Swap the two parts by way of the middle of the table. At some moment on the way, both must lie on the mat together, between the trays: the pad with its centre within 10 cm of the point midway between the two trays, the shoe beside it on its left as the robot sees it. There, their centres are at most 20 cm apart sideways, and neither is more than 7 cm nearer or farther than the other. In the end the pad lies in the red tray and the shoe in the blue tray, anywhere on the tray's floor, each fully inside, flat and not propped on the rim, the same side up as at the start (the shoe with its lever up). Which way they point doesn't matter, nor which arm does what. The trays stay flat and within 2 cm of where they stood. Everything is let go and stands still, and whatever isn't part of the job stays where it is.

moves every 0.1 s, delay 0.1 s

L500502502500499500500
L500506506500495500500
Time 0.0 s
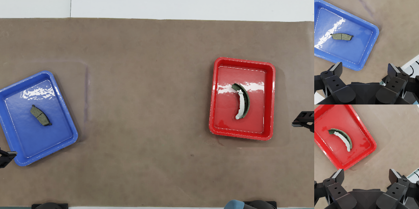C582 R603638249501600501575500433085 L397642244499600496574498433085

L500514513500489500500
L499524520500481501500
L498535528500473501500
L496545534501466501500
L493554538501460501500
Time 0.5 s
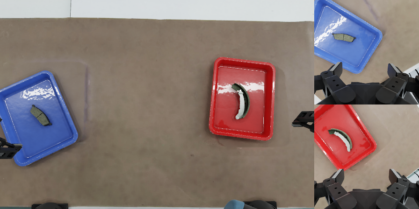C582 R603638249501600501575500433085 L397647249499600497583499444085

L489562540501454501500
L486569540501450501500
L482574538501447501500
L478578535501446501500
L476579530501446501500
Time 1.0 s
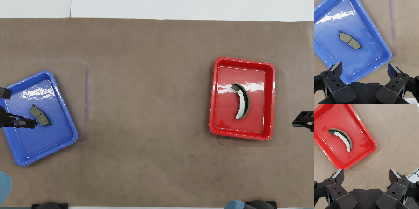C582 R603638249501600501575500433085 L395662260500600498598500482085

L473578525500447501500
L473575519500449501500
L473570514500452501500
L474563509500456501500
L476555505500462501500
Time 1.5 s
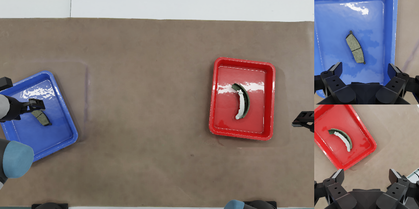C582 R603638249501600501575500433085 L388685269500600499593500536085

L480545501500469501500
L485534499500477500500
L490522498500485500500
L494514497500492500500
L496508497499496500500
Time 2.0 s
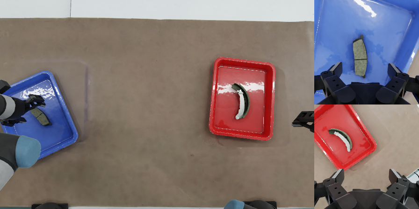C582 R603638249501600501575500433085 L382698271500600500576500565085

L497505497
L498504497
L498503497
L499503498
L499502498
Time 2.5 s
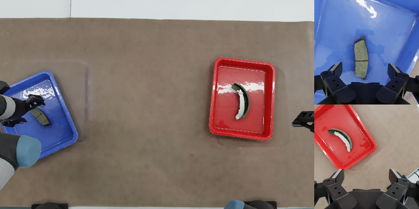C582 R603638249501600501575500433085 L381700271500600500573500568085

hold
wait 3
R500504504500498500500
R501515516500493500500
R502532533500486500500
R501553550499477500500
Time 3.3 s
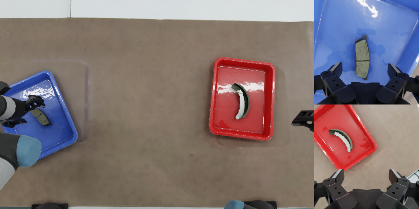C582 R603639250501600501575500434085 L381701270500600499573501568085

R498575564499469500500
R493595571498462500500
R486611572498458500500
R486590553499466500500
R481595547499466501500
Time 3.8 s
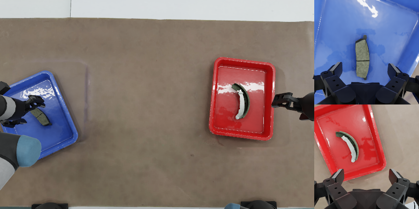C582 R602661270501600501592499462085 L381701270500600499573501568085

R477597538499466501500
R475598532499466501500
R474592524499469500500
R478573516499475500500
R484550508499483500500
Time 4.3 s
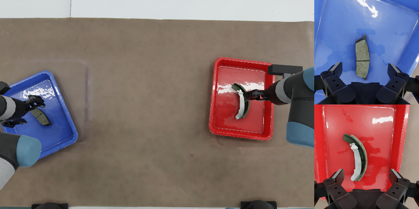C582 R596689282500600501600500496085 L381701270500600499573501568085

R490530503499490500500
R494517500499495500500
R497509499
R498505498
R499503498
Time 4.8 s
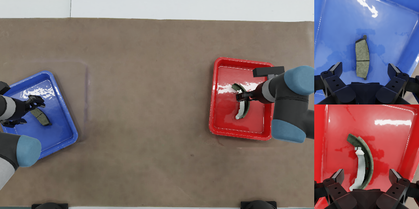C582 R594698284500600500600500507085 L381701270500600499573501568085

R499502498
R499502499
hold
hold
hold
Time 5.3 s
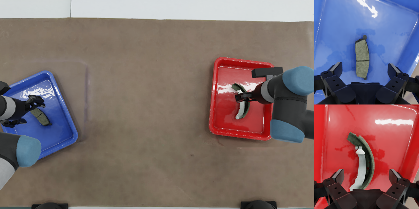C582 R593699283500600500600500507085 L381701270500600499573501568085

hold
hold
R500505501500500500481 L499504499500500500475
R500511501500500500481 L498509498500499500475
R499515501500500500481 L497512497500499500475
R499519501 L497516496
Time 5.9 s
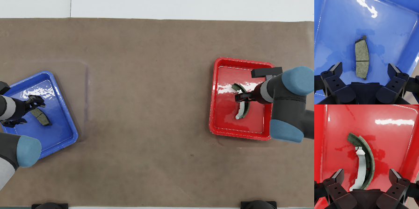C582 R593700283500600500600500507079 L381701270500600500573501568078

R499522501500500500493 L496518496500499500488
R499522501 L496519496
R500521501 L497519497
R500519500 L497520497
R500515500500501500460 L498517497499500500460
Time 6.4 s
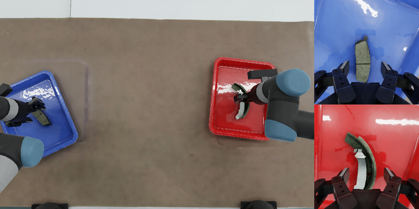C582 R593707284500600500600500507066 L380705270500600500573500569060

R500511500500501500460 L498514497499500500460
R500507500500501500460 L498510497499500500460
R500504500 L498506497
R500501500500500500460 L498503497499500500460
R500499500500500500462 L498501497499500500468
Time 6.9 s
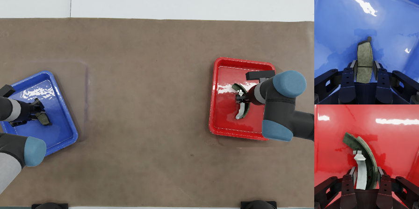C582 R593710284500600500600500507038 L380708270500600500573500568031

R500487499500500500462 L499490497499499501470
R500478499500500500462 L499481497499499501470
R500454499 L499456498499499500470
R500433501 L499435499
R500440501 L500442500
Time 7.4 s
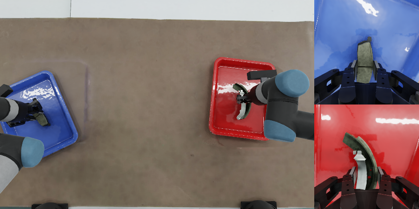C582 R593705283500600499600500507038 L380704269499600499573501569030

R500453502 L499456499
R500470501 L499473499
R501483502 L499485500
R501490502 L499492500
R501493502 L500495500
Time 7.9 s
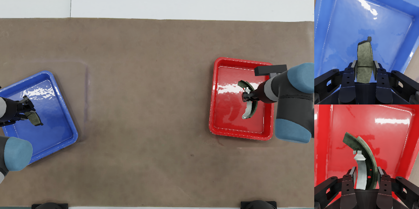C582 R593693283500600499600500507038 L380692269500600499573501569030

R501495502 L500497500
R501497502
R500498501
R500500501
hold
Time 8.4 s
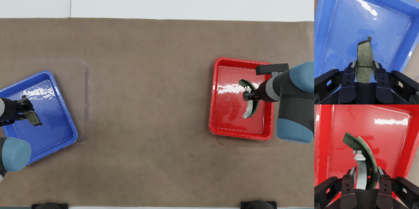C582 R593692283500600500600500507038 L380691269500600499573501569030

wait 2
L507502505500502500490
L526502516500505501490
L556504531500510501490
L594506546500515501490
L633510554500521500490
L614509543500518500490
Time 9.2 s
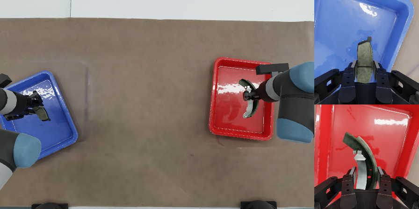C582 R593692284500600500600500507038 L391691275499600500577501564030

L641513538500521500490
L607511524500515500490
L635515518500519500490
L604513510500514500490
L632517502499518500490
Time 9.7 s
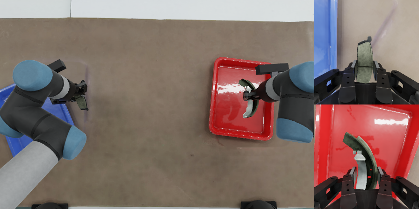C582 R593692284500600500600500507038 L429694286500600500588500548030

L602514498499514500490
L624518488499516500490
L633521478500517501490
L608518479500514501490
L604519474500514501490
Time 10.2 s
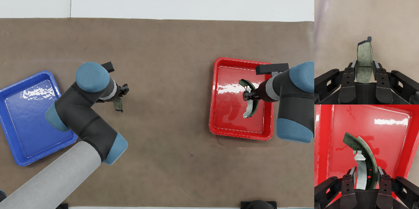C582 R593692284500600500600500507038 L464698285500600500594500533030

L580516477500511500490
L556512482500508500490
L535508488500505500490
L519505493
L510504496
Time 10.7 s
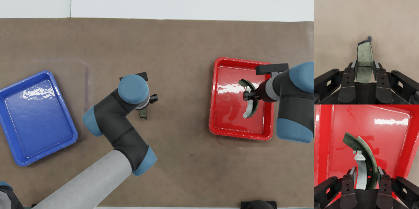C582 R593692284500600500600500507038 L487702279500600500597500523030

L505503498
L503503499
L502502499
hold
hold
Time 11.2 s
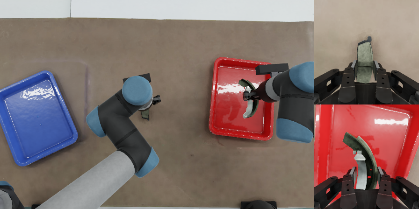C582 R593692284500600500600500507038 L488703278500600500598500522030

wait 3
L499506500
L499512500
L499517500
L499518500
L499517500
L498514500500500500536
